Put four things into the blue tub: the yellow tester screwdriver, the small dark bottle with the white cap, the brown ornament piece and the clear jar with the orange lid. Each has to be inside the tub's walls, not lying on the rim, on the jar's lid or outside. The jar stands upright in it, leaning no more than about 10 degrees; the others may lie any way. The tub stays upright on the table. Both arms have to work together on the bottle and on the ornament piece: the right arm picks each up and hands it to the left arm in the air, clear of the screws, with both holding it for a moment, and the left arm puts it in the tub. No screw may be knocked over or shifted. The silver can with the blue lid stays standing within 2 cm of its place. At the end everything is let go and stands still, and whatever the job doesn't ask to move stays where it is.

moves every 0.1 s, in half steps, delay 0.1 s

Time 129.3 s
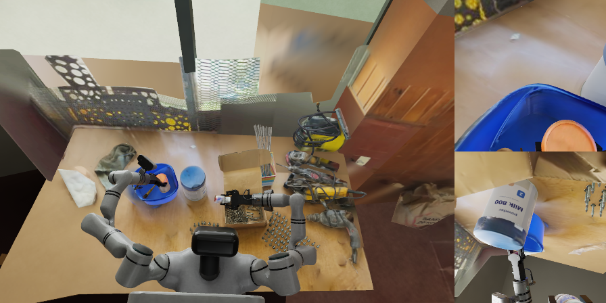C558 R503793363407534514495525403034e580785303 L424833406533586538576500435060e391760322

R494496501
R494496501
R494496501
R494496501
R494496501
R494496501
R496496501
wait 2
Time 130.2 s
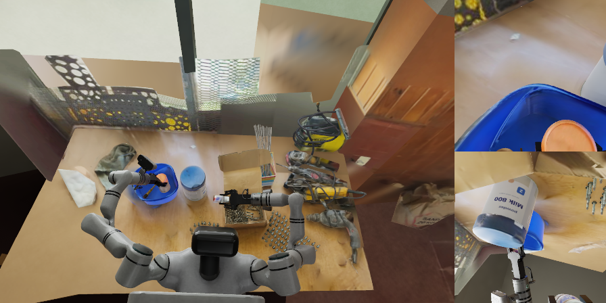C558 R502792363407533514495526403034e580785303 L424833406533586538576500435060e391760322

hold
L500500500500500500514
L500500500500500500505
hold
hold
hold
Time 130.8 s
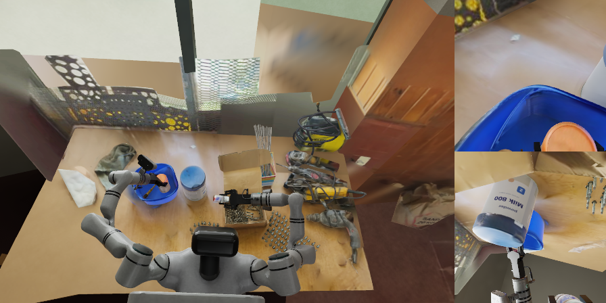C558 R502792363407533513495526403034e580785303 L424832406533586539576500435064e391759321

hold
L490474487
L479448477
L492432467495500493494
L510432452490500485494
L552442449482502470500
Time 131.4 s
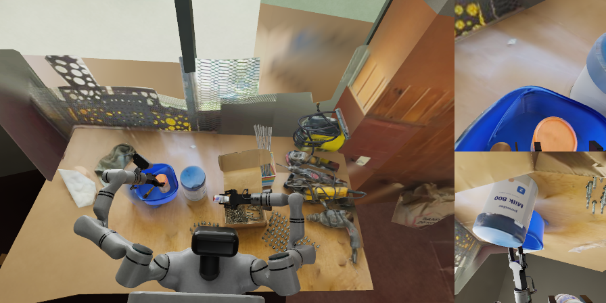C558 R502792363407533513495526403034e580785303 L424822400537586536575495434061e387756319

L579456443475502461500
L598458445474502455500
L600458445474502453500
L594462448472502453500
L592460450472504453500
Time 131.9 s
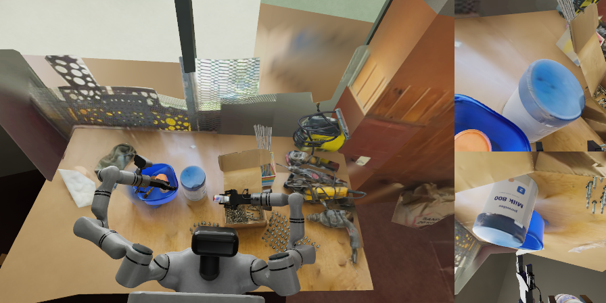C558 R502792363407533513495526403034e580785303 L445810386567572518565454439059e388757319

L588460450474504453500e531546506
L587462453474502451500e534552500
L584468451472502451500
L581466453472502453500
L577464456472504453500
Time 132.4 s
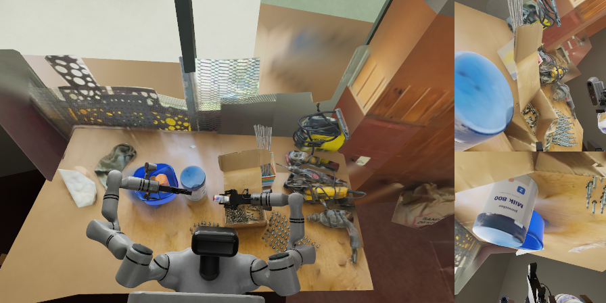C558 R502792363407533513495526403034e580785303 L467800374592539502536419454059e395768320

L575466456472504451500
L590470460474502455500
L602472463477502461500
L592484476487502477500
L577496488495500491500
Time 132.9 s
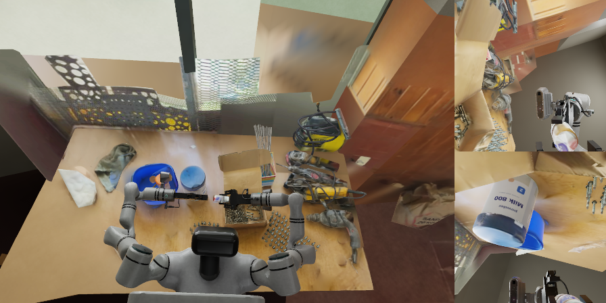C558 R502792363407533513495526403034e580785303 L489792364600503495501404473059e407780317

L556500495
L542502495
L520502499
L508502497
hold
